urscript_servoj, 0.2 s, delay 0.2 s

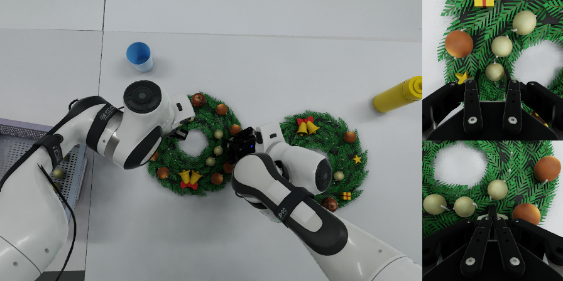R joints 8 19 25 -124 70 170 -97, 556 -58 31, 30 54 -79, 87 -48 0, 0. L joints -16 24 -16 -103 8 126 -11, 579 127 42, -2 0 -100, -36 -93 0, 37. Camera 435 1 867, 15 -1 -99, 2 -100 1
servoj([0.1412, 0.3361, 0.4301, -2.1652, 1.2282, 2.9607, -1.6990]) # right
rq_move(255) # right
servoj([-0.2767, 0.4254, -0.2720, -1.7919, 0.1417, 2.1913, -0.1845]) # left
rq_move(147) # left

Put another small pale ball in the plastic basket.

servoj([0.1418, 0.3683, 0.4265, -2.1577, 1.2247, 2.9675, -1.7107]) # right
rq_move(254) # right
servoj([-0.2885, 0.4327, -0.2674, -1.8060, 0.1595, 2.2335, -0.2120]) # left
rq_move(148) # left
